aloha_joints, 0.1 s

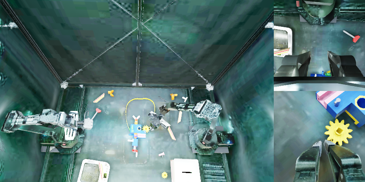R joints -36 17 38 65 52 -135, 74 -115 28, -54 46 -71, 65 76 1, 2. L joints -2 -44 26 1 103 -4, 2 337 277, 1 -8 -100, 100 2 1, 33. Camera -226 20 1231, 44 -2 -90, 1 -100 2
[-0.040, -0.766, 0.457, 0.010, 1.792, -0.061, 0.64, -0.634, 0.292, 0.657, 1.127, 0.911, -2.355, 0.04]

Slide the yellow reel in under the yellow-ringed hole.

[-0.040, -0.766, 0.457, 0.010, 1.792, -0.061, 0.65, -0.630, 0.298, 0.659, 1.139, 0.905, -2.367, 0.03]
